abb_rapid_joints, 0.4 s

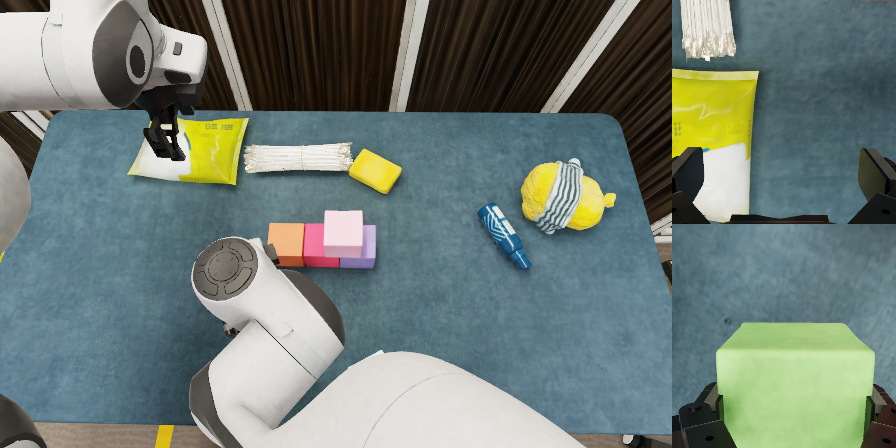R joints 24 6 19 -139 -5 145 -18, 356 84 120, 1 -1 -100, 36 -93 2, 61. L joints -7 18 6 -99 -2 117 47, 645 237 261, 0 0 -100, -100 2 0, 85. Camera 225 -29 858, 39 1 -92, 0 -100 -1
T_ROB_R: MoveAbsJ [24.3,6.2,18.9,-139.3,-5.5,145.1,-18.2], vmax, fine, tool0;
T_ROB_R: g_MoveTo 61.2;
T_ROB_L: MoveAbsJ [-6.7,18.1,6.3,-98.6,-2.3,116.7,46.7], vmax, fine, tool0;
T_ROB_L: g_MoveTo 84.6;

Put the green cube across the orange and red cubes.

T_ROB_R: MoveAbsJ [21.4,8.5,19.7,-135.1,-4.8,142.8,-43.0], vmax, fine, tool0;
T_ROB_R: g_MoveTo 40.3;
T_ROB_L: g_MoveTo 85.0;
